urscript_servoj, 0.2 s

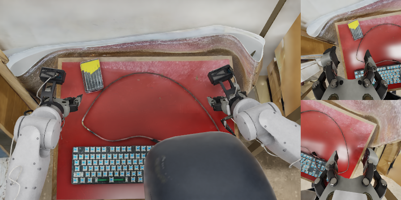R joints -57 -34 49 -120 -38 31 59, 449 -203 154, 60 18 -78, 29 -96 1, 79. L joints 73 -54 -81 -109 51 4 -64, 497 282 169, 65 -17 -74, -26 -97 0, 79. Camera 79 66 1284, 32 -4 -95, -12 -99 0
servoj([-0.9950, -0.6013, 0.8508, -2.0955, -0.6630, 0.5456, 1.0216]) # right
rq_move(88) # right
servoj([1.2790, -0.9410, -1.4136, -1.9014, 0.8877, 0.0612, -1.1205]) # left
rq_move(89) # left

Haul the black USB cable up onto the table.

servoj([-1.0219, -0.5740, 0.8741, -2.1248, -0.6516, 0.5660, 0.9981]) # right
rq_move(87) # right
servoj([1.2815, -0.9401, -1.4139, -1.9029, 0.8870, 0.0603, -1.1211]) # left
rq_move(86) # left
